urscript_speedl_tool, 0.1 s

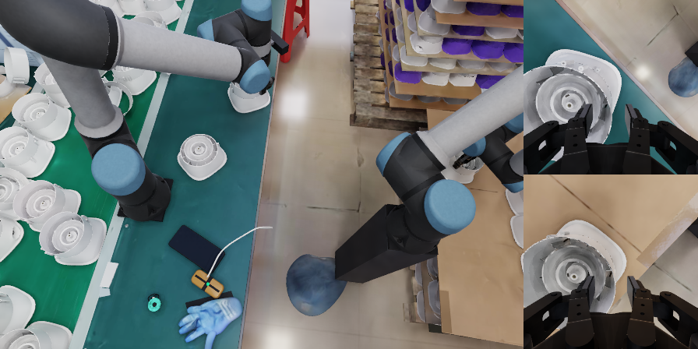R 780 1096 560, 0 100 0, -86 0 -52, 38. L -14 803 693, 0 100 0, 62 0 -79, 38. Camera 1205, 0 91 42, 100 0 0

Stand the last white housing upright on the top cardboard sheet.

speedl(in_tool([0.001, -0.002, -0.063, 0.00, 0.00, 0.00]), a=5) # right
rq_move(140) # right
speedl(in_tool([0.001, -0.002, -0.059, 0.00, 0.00, 0.00]), a=5) # left
rq_move(141) # left
